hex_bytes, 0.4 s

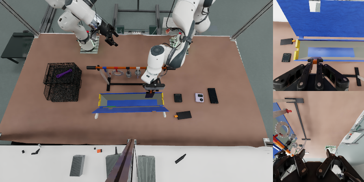R -139 670 615, 59 81 -1, 0 1 100, 85. L 111 795 259, 1 95 -32, -100 0 -2, 17. Camera 1050, 0 95 31, 100 0 0

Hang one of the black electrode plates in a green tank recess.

8008008008008008000947F57F8820800800800FFF
